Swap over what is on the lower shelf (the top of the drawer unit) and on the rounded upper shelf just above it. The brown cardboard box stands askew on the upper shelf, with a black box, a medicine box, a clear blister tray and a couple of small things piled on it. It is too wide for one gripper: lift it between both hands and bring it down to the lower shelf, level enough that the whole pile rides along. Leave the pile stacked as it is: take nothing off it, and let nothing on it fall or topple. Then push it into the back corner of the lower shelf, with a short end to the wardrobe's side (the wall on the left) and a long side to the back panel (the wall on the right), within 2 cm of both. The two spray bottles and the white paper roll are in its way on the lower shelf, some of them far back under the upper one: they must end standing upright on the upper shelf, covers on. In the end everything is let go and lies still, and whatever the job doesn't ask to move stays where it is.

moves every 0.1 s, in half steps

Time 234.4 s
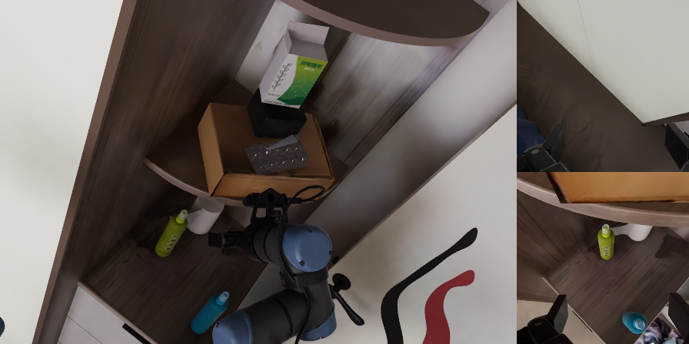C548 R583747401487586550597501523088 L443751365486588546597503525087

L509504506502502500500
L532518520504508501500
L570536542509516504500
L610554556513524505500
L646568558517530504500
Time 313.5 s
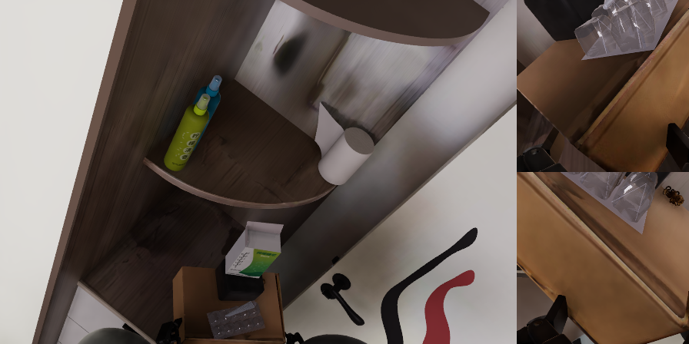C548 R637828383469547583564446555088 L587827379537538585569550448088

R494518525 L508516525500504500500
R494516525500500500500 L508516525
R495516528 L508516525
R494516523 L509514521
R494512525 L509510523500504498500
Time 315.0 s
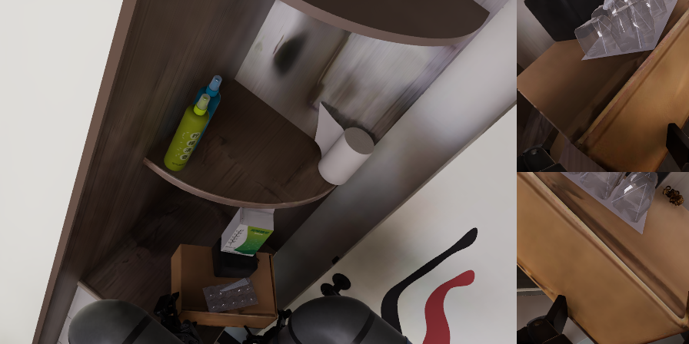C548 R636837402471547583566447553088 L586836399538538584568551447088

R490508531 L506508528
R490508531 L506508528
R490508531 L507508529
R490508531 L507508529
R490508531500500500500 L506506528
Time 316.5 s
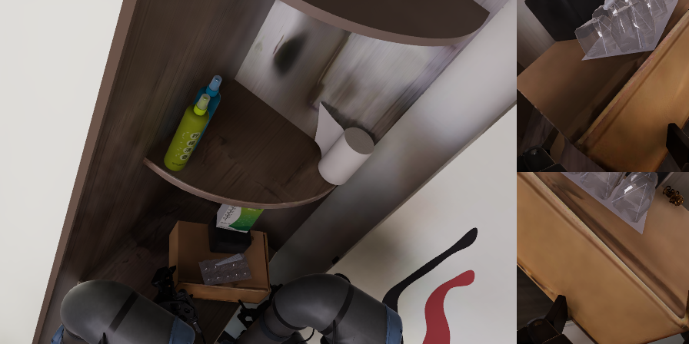C548 R634844423473548583566447553088 L584843421539538583567550445088

R489510528 L508510525494504499500
R490508522494498501500 L508506516494504499500
R490504514494496499500 L510504511494504499500
R491506512492496500500 L509504506492504498500
R491506512492498500500 L510502509492504498500
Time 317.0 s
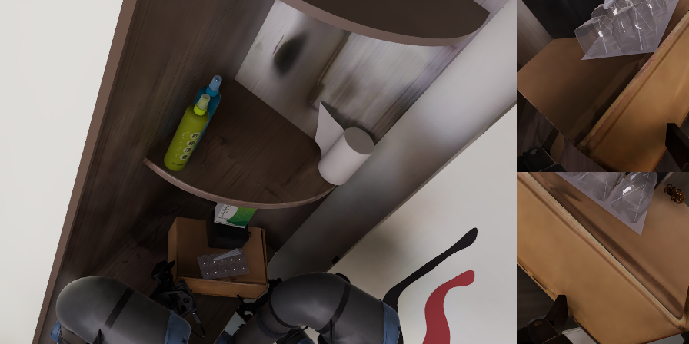C548 R634846427473552581566449555088 L583845424540543581567547442088

R494504509494490501500 L501498496491500504500
R498502501494480499500 L494496484491498512500
R500500498496474501500 L486496472489496518500
R504500499496482501500 L490496483493498513500
R506498499498486500500 L492496484490496516500
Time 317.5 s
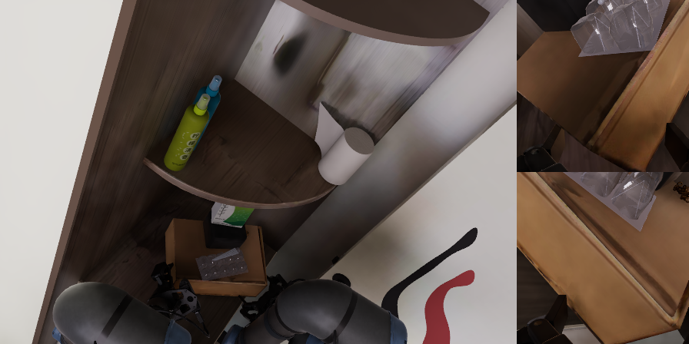C548 R634846427463556574558452566088 L581846421534553578564547440087

R506500499496486499500 L494498484487494521500
R506498499498490500500 L493496478481490528500
R504498501 L495498478481490528500
L495496478481490528500
L495496478483492529500
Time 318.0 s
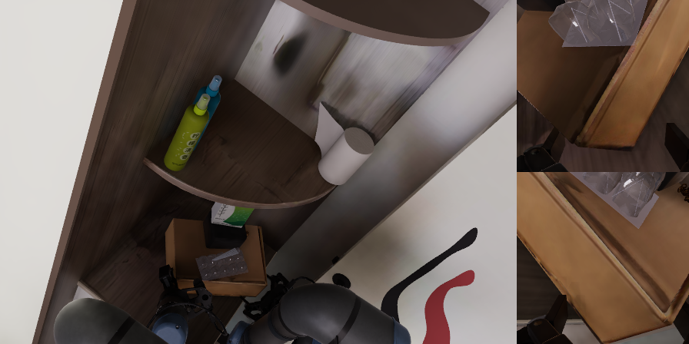C548 R634846427459557571555453569088 L579846416515569570558552437087

L493494480483490529500
L495496480483490529500
R498500500 L505496487487494518500
R496500499 L518496494494498507500
R494500499 L512496511
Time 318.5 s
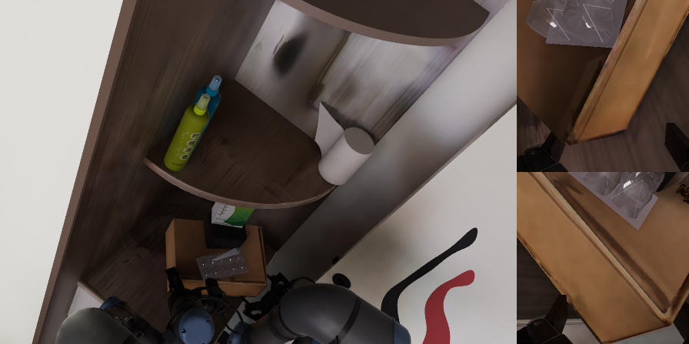C548 R635846427459557571555453569088 L579845413501577564553554434087

R494502499 L503496523500500502500
R492502500 L494498532
R492502500 L496500532499500504500
R492502498 L496500532
R492502498 L496500532497500503500
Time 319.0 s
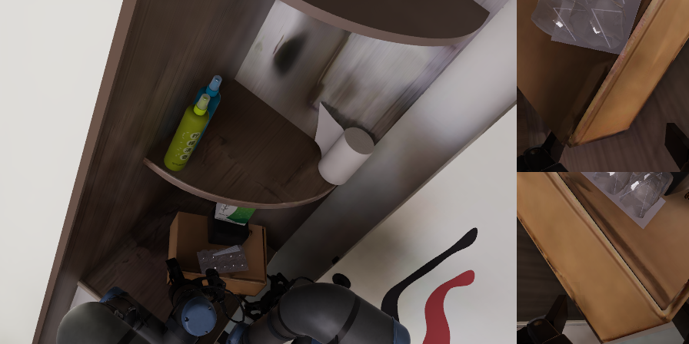C548 R634846427460557572555452569088 L578845420498578563552554434087

R490502498 L496498532
R490500498 L498498526
R490500498 L498500526500500502500
R490500500 L500500527
R489500502 L498500533498500501500
